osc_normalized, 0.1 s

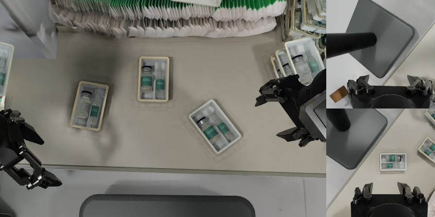R 412 -170 136, 5 17 -98, 80 59 14, 60. L 338 188 129, -23 -32 -92, 78 51 -37, 89. Camera 288 -3 714, 23 1 -97, 1 -100 -1

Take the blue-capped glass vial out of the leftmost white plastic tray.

[0.000, 0.000, 0.000, 0.000, 0.000, 0.000, -0.34, 0.086, -0.012, -0.002, 0.104, -0.053, -0.169, -1.00]
